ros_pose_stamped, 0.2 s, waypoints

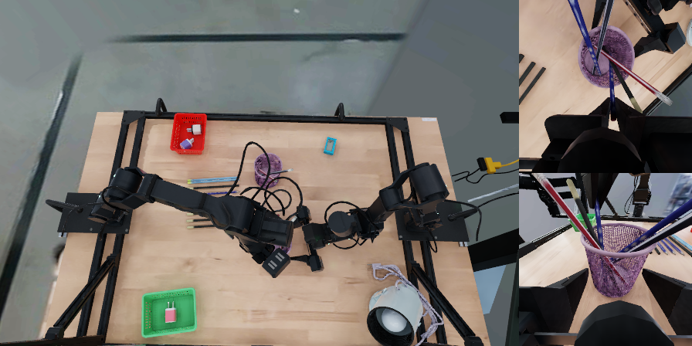R -83 -63 50, -19 91 -36, 98 20 0, 77. L -129 10 125, -18 -21 -96, -66 -69 28, 6. Camera -292 24 1036, 40 -1 -92, 2 -100 2
right_pose: {position: {x: -0.0834, y: -0.0633, z: 0.0497}, orientation: {x: -0.521, y: -0.639, z: -0.359, w: 0.438}}
right_gripper: {position: 0.0770}
left_pose: {position: {x: -0.1286, y: 0.0098, z: 0.1250}, orientation: {x: 0.919, y: -0.367, z: -0.045, w: 0.134}}
left_gripper: {position: 0.0059}

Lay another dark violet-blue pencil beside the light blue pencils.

right_pose: {position: {x: -0.0833, y: -0.0632, z: 0.0498}, orientation: {x: -0.520, y: -0.639, z: -0.358, w: 0.439}}
right_gripper: {position: 0.0373}
left_pose: {position: {x: -0.1378, y: 0.0316, z: 0.1529}, orientation: {x: 0.910, y: -0.392, z: -0.030, w: 0.132}}
left_gripper: {position: 0.0000}
